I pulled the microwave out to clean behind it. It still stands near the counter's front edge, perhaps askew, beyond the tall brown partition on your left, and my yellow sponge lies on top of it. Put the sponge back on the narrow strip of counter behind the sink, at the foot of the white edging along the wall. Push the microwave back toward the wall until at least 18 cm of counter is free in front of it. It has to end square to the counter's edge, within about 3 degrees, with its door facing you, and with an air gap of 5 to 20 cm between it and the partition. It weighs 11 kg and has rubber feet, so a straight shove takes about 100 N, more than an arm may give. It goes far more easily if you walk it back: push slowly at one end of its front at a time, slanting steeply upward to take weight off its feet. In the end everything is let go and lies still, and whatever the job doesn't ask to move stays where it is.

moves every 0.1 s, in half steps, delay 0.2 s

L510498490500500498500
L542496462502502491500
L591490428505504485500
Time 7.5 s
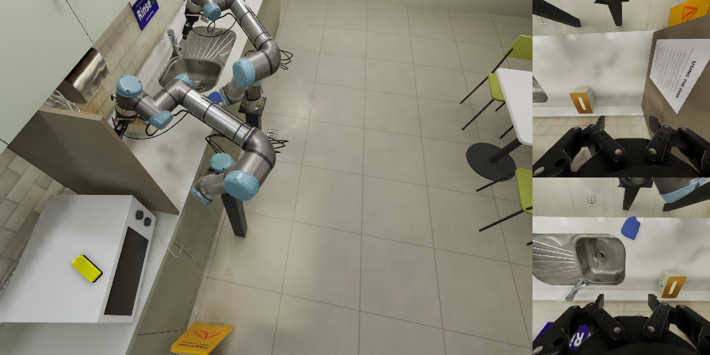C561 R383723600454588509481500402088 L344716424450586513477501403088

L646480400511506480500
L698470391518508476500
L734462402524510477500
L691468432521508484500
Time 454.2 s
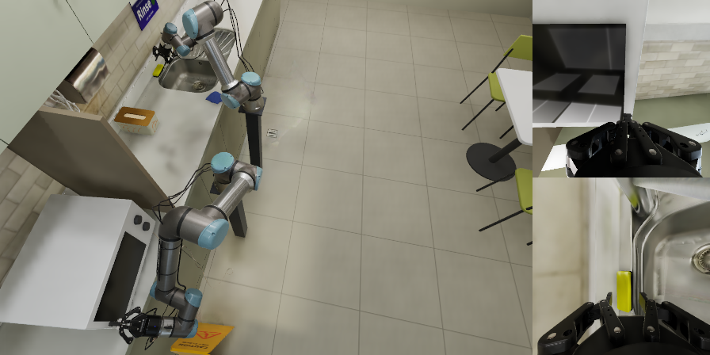C561 R306805651448585510583553483058 L350774245418443507493498400002

L572486529406498444498
L582500503401488437498
L588510472405478436498
L584512450416470442498
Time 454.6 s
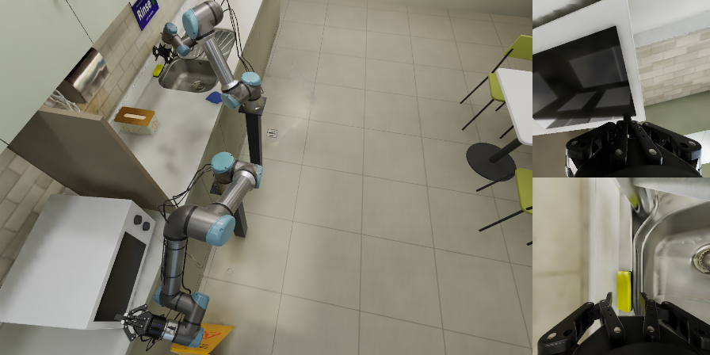C561 R306805651448585510583553483058 L356772250411461524487470405002

L571508446437472455498
L551502456458478469498
L531498470474486482498
L517496483486492490498
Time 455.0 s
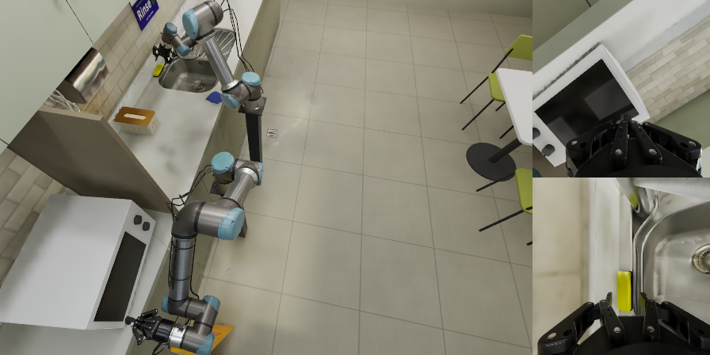C561 R306805651448585510583553483058 L365774248404490525485444419002

L509494492493496495498
L505494495
L504494497
L502494500
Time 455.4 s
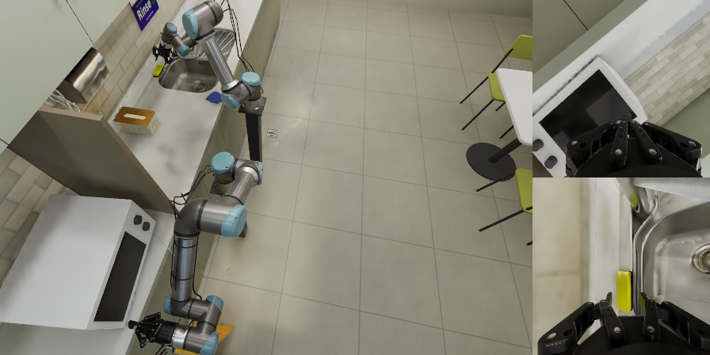C561 R306805651448585510583553483058 L368774244402499520485437424002

L500496500
hold
hold
hold
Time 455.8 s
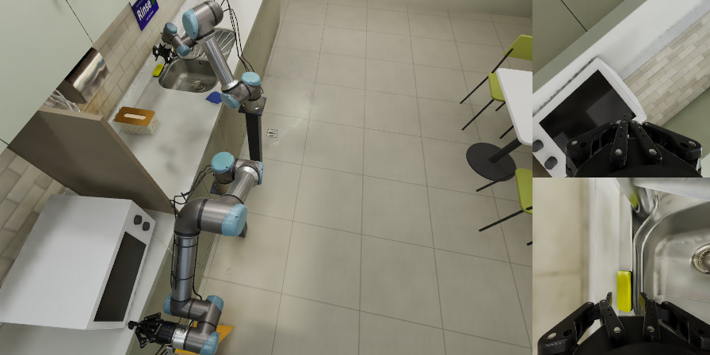C561 R306805651448585510583553483058 L369773244402500519485436424002

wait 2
L494502499504500497498
L479502496510498488498
L456504492521496472498
L433502488532492455498
L416500487541486438498
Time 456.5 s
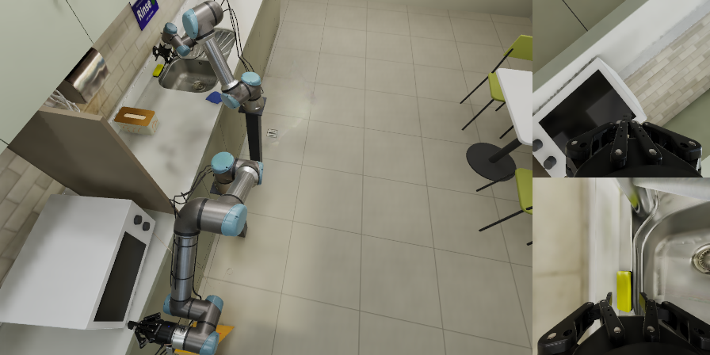C561 R306805651448585510583553483058 L368773244402501519485437424002

L408498488549480426498
L411496492554472415498
L420492498555466411498
L438486505551460411498
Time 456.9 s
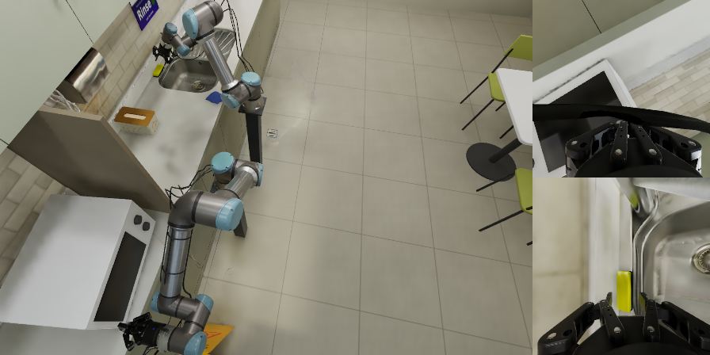C561 R306805651448585510583553483058 L358774242404521517475457413002

L455480510546456416498
L474476513537456424498
L486474513529460436498
L496476511520470454498
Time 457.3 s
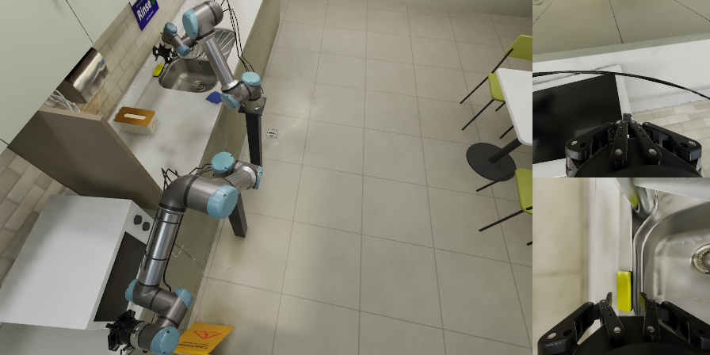C561 R306805651448585510583553483058 L350773242414549512477483404002

L499482506511480470498
L501488504505488483498
L500492502502494491498
L500494500
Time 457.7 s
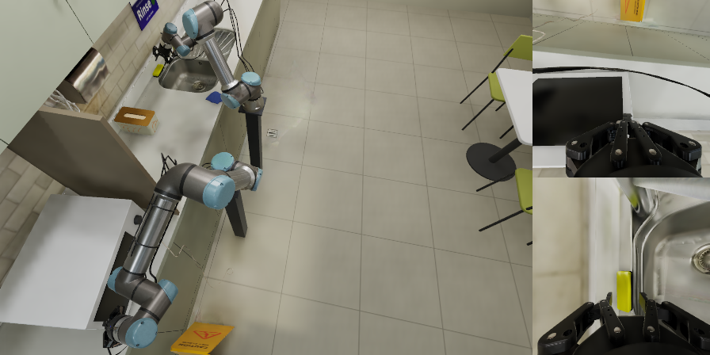C561 R306805651448585510583553483058 L349771244428569507490499400002

hold
hold
hold
hold
